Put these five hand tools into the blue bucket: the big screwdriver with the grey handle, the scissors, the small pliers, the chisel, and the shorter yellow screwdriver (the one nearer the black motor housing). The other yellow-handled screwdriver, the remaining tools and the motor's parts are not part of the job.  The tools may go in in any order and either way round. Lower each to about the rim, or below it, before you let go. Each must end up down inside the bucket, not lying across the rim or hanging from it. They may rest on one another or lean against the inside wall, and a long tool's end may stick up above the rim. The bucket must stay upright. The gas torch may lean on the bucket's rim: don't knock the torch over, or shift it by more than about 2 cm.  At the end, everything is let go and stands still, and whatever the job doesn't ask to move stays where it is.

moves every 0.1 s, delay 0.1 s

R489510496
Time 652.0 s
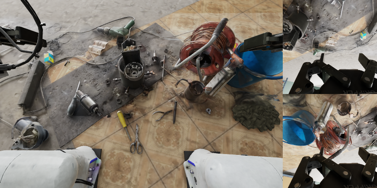C568 R584584314501588548400500503088e567541165 L414581321503586550400502504089e419542170

R477519491499500500500
R463539485494502501500
R452554481491503502500
R445564477486505504500
R443569476482506505500
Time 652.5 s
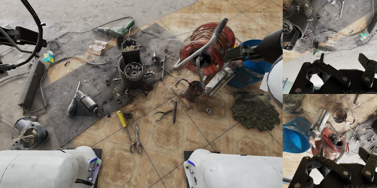C568 R573599310502592539400500504088e567540167 L414581321503586550400502504089e419542170

R444573476477508505484
R444576478472508505484
R448581482469509504462
R451585486467509504477
R458590491469509503472
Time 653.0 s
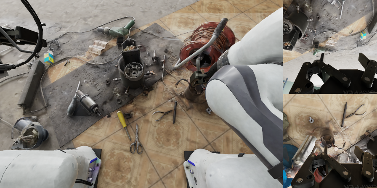C568 R555627300500600510401498513056e568529182 L414581321503586550400502504089e419542170

R462592496471508503488
R469593500476507503494
R473593502481506502500
R479581504487505502500
R483570504492504502500
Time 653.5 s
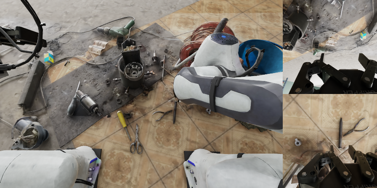C568 R547660298498599483402501518043e565515221 L414581321503586550400502504089e419542170

R487549505496504502500
R489533505498503501500
R491516505
R492505505
R493499504
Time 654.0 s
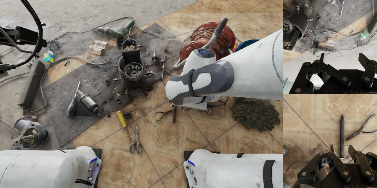C568 R545675298497598478402502520043e563516245 L414581321503586550400502504089e419542170

R494497503
R495498502
R496498501
R498499500
hold
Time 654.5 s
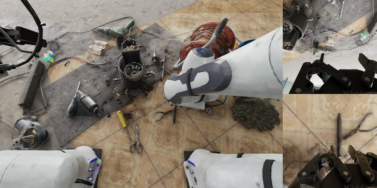C568 R543674299496598479402501521043e562516245 L414581321503586550400502504089e419542170

hold
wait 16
R501502499
R500505498
R500507498500499500500
R499509498
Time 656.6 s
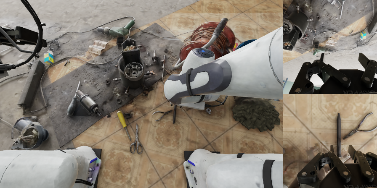C568 R543674299496598479402501522043e562516245 L414581321503586550400502504089e419542170

R498511498
R498512498500498501500
R498514498
R497516498
R497517499
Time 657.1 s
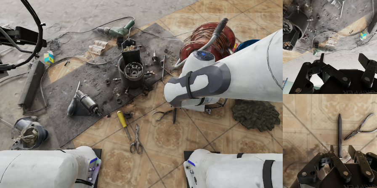C568 R543675298496598481402501521043e562516245 L414581321503586550400502504089e419542170

R497517500
R497517500
R497517501
R497516501
R497516501
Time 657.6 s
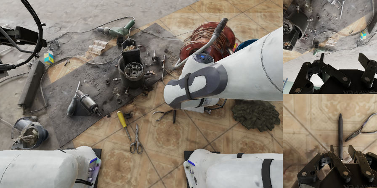C568 R543677297497598481402501521043e562517247 L414581321503586550400502504089e419542170

R497516502
R497516502
R497516502
R497516502
R497517502
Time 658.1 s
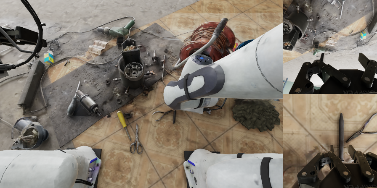C568 R543679297497598482402501521043e562518249 L414581321503586550400502504089e419542170

R497517502
R497517503498498501500
R496517503498498501500
R500500500500500500500
hold
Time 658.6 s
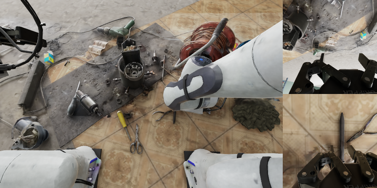C568 R544680297497598482402501521043e562518251 L414581321503586550400502504089e419542170

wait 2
R500499500
R500497500
R500498500500500500460
R500498499500500500460
R500499498499500500460
R500499498499500500473
R501500497499500500488
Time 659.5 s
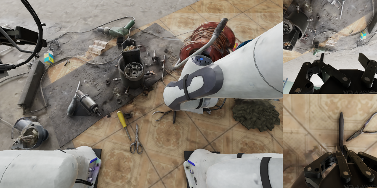C568 R543679298497598483402500521012e562518250 L414581321503586550400502504089e419542170

R500500498499500500488
R500500498499500500488
R500500498
R500500498
R500500498
hold
R501487499
R502474500
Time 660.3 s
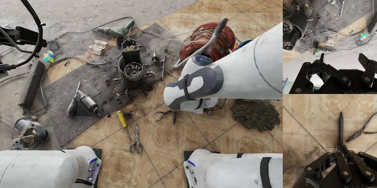C568 R543679297497598481402501521012e562517246 L414581321503586550400502504089e419542170

R508448507
R513426514
R526411524504501500490
R538404532506500499490
R554410539507500498490
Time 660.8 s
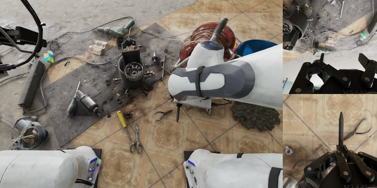C568 R546658298495597478403500523012e565515228 L414581321503586550400502504089e419542170

R566418544507501497490
R575431549507502496490
R581440553506502496490
R585447556505502495490
R587450558504503495490
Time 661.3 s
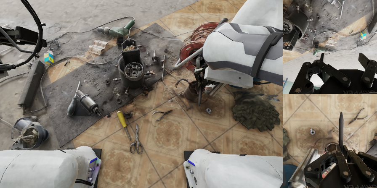C568 R568631311494599487404497526012e567515211 L414581321503586550400502504089e419542170

R589453559503503494490
R591457561503503494490
R595467564502503494490
R598476567501503494490
R602490569500504494490
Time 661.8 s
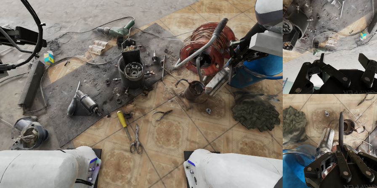C568 R595613327494600496405496531012e570515218 L414581321503586550400502504089e419542170

R605501570500504494490
R606516570500503494490
R606526569500503494490
R596540562500502495490
R585550555501502496490
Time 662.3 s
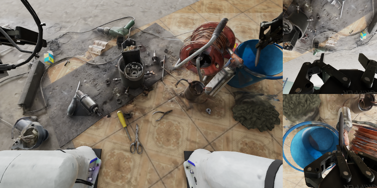C568 R626614344497600499407498536012e576516240 L414581321503586550400502504089e419542170

R570566540501502496490
R558578526501502496490
R544582513501501497490
R533582505
R525569502
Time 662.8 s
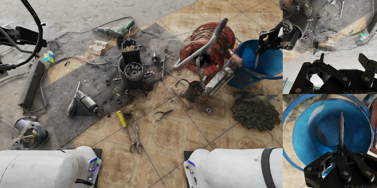C568 R641637351498600499408498538012e583522259 L414581321503586550400502504089e419542170

R520556502501499497490
R517536504501499497490
R516521506502499498490
R515512507502499498490
R515509507502499498490
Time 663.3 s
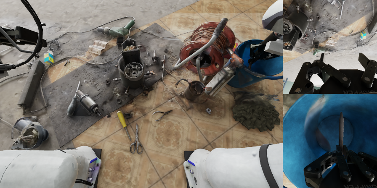C568 R642649350498600498408499539012e586526265 L414581321503586550400502504089e419542170

R516509506502499498490
R516509506502499498490
R514510505
R510510504
R506507504
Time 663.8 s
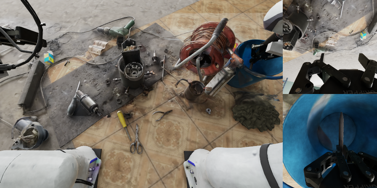C568 R646651350500600500407500538012e586526265 L414581321503586550400502504089e419542170

R502503505
R500500504
R500498503
R499497500
R499498498
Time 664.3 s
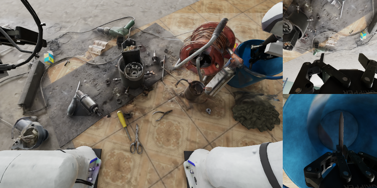C568 R647652352500600500407500537012e587527267 L414581321503586550400502504089e419542170

R499498497
R499499497
R499499497
R499499497
R499499497
R499499497
R499499497
R499498498
R499498498
R499498499
